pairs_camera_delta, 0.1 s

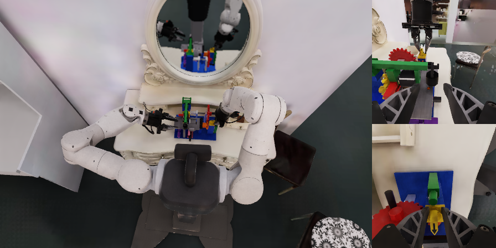R 164 -15 1250, -25 43 87, -10 88 -47, 22. L -60 0 1198, 93 21 31, -3 87 -49, 37. Camera 1242, 1 -47 -88

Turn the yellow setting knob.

R: position x=-2 y=+1 z=+1 rotation rx=-0.1 ry=-0.2 rz=-0.3 grip=-7 | L: position x=+0 y=+0 z=+0 grip=+1
